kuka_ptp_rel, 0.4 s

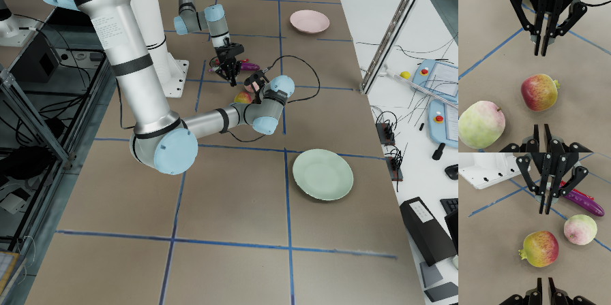R joints 47 -65 77 -37 149 -58, 460 -220 79, -25 53 -81, 76 63 17, 12. L joints -16 -137 -87 -114 -87 -31, 364 -102 83, 29 -35 -89, -77 -64 0, 11. Camera 403 -1132 1001, -3 58 -82, 100 7 1

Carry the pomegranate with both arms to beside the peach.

R: PTP_REL {A1 -1.03, A2 0.55, A3 -1.96, A4 2.08, A5 -0.94, A6 0.79}
R: GRIP(11.6)
L: PTP_REL {A1 0.08, A2 -0.65, A3 2.69, A4 -2.04, A5 0.08, A6 -0.03}
L: GRIP(12.0)
